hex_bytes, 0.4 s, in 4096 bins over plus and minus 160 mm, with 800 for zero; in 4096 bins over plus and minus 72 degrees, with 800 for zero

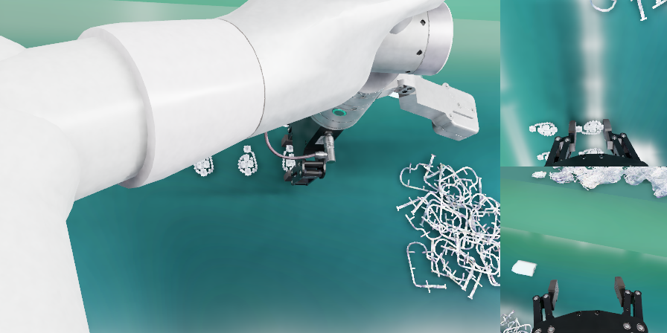R 508 558 360, -26 58 77, 94 -3 33, 71. L 199 687 288, 0 100 0, 6 0 -100, 34. Camera 703, 20 91 36, 98 -21 0

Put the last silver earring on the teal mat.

8008008008008008000007FD7FF81C800800800556
